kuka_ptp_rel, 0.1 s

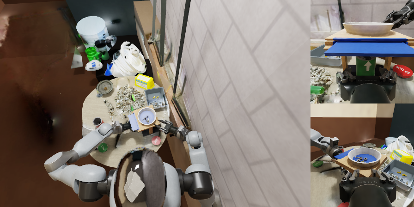R joints -85 68 30 123 1 -27 -52, 388 -57 183, 52 76 -39, 83 -56 1, 37. L joints 50 -37 25 -89 -39 -9 32, 430 42 66, 31 -89 -33, -94 -33 1, 87. Camera -13 -34 1281, 45 -1 -89, -2 -100 1

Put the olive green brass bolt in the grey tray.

R: PTP_REL {A1 -0.01, A2 -0.03, A3 0.05, A4 -0.01, A5 0.03, A6 0.02, A7 -0.03}
R: GRIP(36.4)
L: PTP_REL {A1 0.78, A2 2.19, A3 -0.42, A4 -1.14, A5 -0.73, A6 -0.38, A7 0.11}
L: GRIP(88.4)
